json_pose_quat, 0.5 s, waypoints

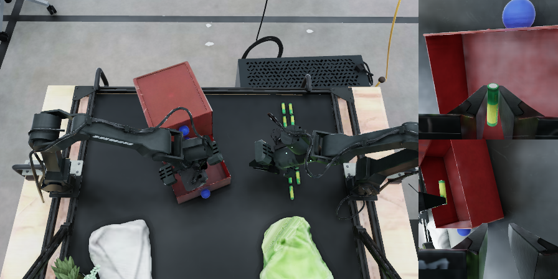R 45 -132 89, 1 77 -64, 0 -64 -77, 19. L 37 31 76, 8 -39 -92, -29 87 -39, 9. Camera -309 -5 1037, 42 1 -91, 1 -100 -1
{"right": {"position": [0.045, -0.132, 0.089], "rotation": [0.425, -0.905, 0.002, -0.006], "gripper": 0.019}, "left": {"position": [0.037, 0.031, 0.076], "rotation": [0.008, -0.154, 0.967, -0.203], "gripper": 0.009}}

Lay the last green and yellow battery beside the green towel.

{"right": {"position": [0.055, -0.104, 0.100], "rotation": [0.507, -0.862, 0.001, -0.006]}, "left": {"position": [0.043, 0.007, 0.095], "rotation": [0.015, -0.096, 0.950, -0.296], "gripper": 0.000}}
